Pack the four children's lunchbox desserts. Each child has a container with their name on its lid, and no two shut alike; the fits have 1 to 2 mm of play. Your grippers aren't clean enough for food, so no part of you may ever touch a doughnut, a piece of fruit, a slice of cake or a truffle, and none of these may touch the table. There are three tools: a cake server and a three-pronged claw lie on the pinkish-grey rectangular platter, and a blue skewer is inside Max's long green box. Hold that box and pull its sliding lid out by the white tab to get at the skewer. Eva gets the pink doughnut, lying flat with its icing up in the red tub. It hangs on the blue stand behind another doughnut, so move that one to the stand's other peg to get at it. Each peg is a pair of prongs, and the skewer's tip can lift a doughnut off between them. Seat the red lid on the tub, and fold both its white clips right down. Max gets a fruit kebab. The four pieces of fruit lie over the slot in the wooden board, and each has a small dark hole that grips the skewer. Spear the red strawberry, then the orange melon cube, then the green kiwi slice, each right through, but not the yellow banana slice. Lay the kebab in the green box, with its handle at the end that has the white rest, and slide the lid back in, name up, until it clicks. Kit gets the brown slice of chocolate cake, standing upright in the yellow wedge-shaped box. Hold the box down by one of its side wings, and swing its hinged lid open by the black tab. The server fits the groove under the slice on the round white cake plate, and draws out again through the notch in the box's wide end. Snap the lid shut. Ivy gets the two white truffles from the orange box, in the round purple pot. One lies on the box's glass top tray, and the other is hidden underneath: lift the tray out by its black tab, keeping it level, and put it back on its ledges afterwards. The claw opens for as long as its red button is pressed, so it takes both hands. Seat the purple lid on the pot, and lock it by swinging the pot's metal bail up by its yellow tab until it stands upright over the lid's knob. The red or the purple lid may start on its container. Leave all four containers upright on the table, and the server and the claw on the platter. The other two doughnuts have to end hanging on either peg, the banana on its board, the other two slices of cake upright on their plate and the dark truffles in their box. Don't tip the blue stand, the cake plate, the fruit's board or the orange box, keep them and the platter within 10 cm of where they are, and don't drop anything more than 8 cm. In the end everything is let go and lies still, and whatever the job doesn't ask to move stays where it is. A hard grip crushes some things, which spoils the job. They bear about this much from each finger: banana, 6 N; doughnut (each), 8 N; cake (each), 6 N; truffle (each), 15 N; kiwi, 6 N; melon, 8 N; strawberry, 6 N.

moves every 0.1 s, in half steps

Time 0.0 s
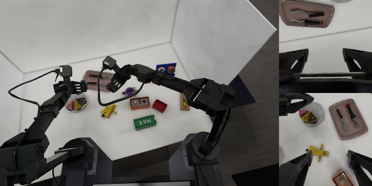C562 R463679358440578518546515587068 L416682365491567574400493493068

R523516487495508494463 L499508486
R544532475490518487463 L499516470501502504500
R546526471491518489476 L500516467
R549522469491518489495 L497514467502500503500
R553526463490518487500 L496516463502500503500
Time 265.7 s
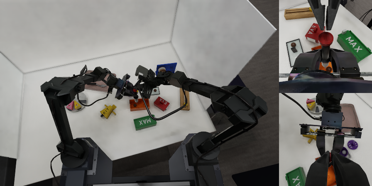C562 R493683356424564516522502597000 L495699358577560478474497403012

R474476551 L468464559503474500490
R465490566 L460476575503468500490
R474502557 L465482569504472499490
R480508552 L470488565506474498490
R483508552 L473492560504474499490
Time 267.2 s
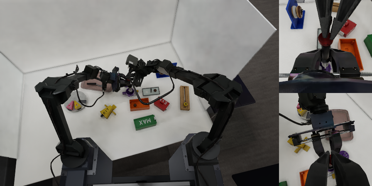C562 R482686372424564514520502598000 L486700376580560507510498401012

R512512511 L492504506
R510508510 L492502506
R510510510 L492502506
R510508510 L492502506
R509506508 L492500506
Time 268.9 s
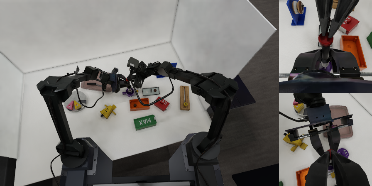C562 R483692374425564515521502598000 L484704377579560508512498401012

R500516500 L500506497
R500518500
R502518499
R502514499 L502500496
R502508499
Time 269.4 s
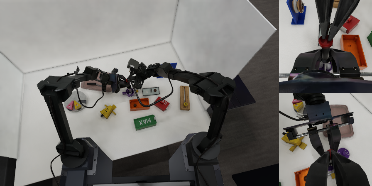C562 R483694374424563515521502598000 L484704377579561508512498401012

R502506499
R502504499
R500504497
R502506499
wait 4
R500488500500500500530 L500488500
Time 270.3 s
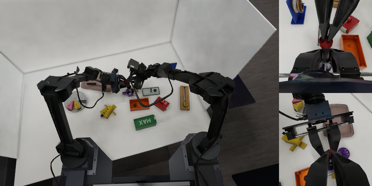C562 R483695374424564515522502598004 L484705377579561508512497401012

R499476498500500500530 L500476500
R499444498501500502521 L497462502497496500490
R498416501 L493452508494492499490
R497396505505498503500 L490454510492490499490
R515446509506492495500 L481472515487486500490
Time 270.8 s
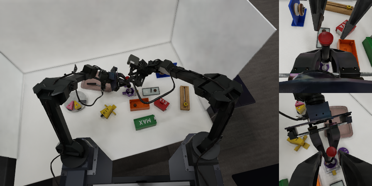C562 R484686372426566514521503598030 L484698376579561507516491402012

R533500512506488488500 L476488521484480502490
R545534515502488483500 L471498525484478502490
R549546517501488482500 L471500525484476502490
R547550514504486482500 L470502524481476502490
R547550514504486482500 L472506522480476503490
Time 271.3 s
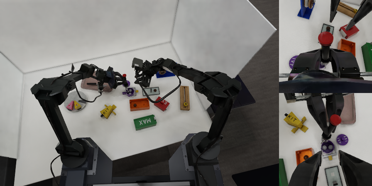C562 R495696374435576507511501599030 L479699379577563510531476408012

R547556514501488482500 L470506526481476502490
R548556513501488482500 L470510524480476501490
R547554514501488482500 L470512524478476502490
R547556514502486480500 L470514524477476503490
R548556515502486480500 L470514524478478502490
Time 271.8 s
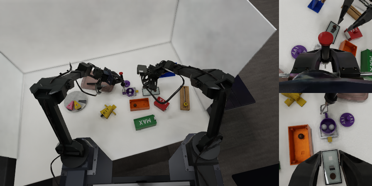C562 R507711375448585500501501600030 L474701382575565512546462420012

R547554514502486480500 L469516522480478503490
R545554515504486482500 L469514522480476503490
R548556515504486482500 L472514520478476502490
R548556515501488482500 L471512521478476502490
R531532514501492489500 L466516525474472503490
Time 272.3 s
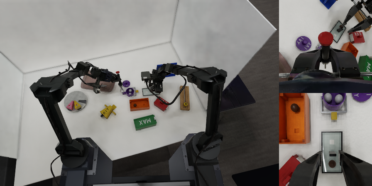C562 R518725376461592494491503600030 L469703385572568513559450437012

R511508514503496495500 L463516527471468502490
R499494511 L460518527468468502490
R495492509 L457520526467466503490
R493490511 L457518526467466503490
R493490511 L460518527468466502490
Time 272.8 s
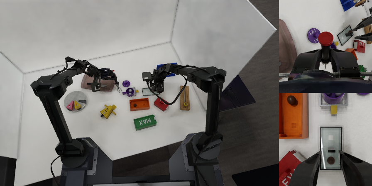C562 R520726377463593495490502600030 L461707388568573513572438468012

R494492505 L459518525468466502490
R495494504 L459518525468468502490
R496494501 L459516525468468502490
R497496500 L459518525467466503490
L459516525467466503490
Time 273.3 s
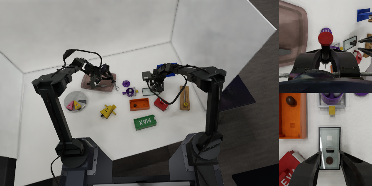C562 R519725378463593495490501600030 L454711392564576510576436504012

R496496498 L457516526470466504490
R497496500 L456516525470468504490
R498496501 L456516525468466502490
L457516524468466502490
L457516524468466502490
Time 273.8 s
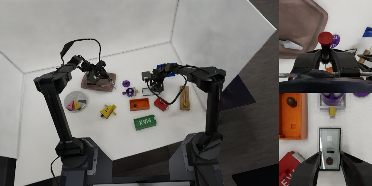C562 R519725377463593495490501600030 L446715395561579505572442539012

L457516524468468502490
L457514524468468502490
L457514524468466502490
L456512525468466502490
L456512525470466504490
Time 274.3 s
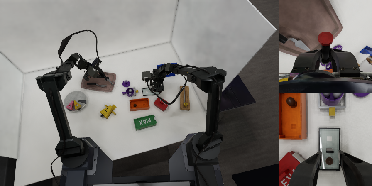C562 R519725378463593495490501600030 L439718399559581499559457569012

L456514522470466504490
L457514524468466502490
L456512525468468502490
L456510525470468504490
L457510524470468504490
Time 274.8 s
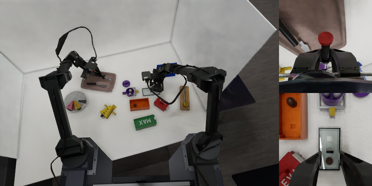C562 R519725378463593495490501600030 L432722402559581493539479590012

L457512524471466502490
L459512525471466502490
L467508519481478502490
L476510514491488502490
L482512512496492501490
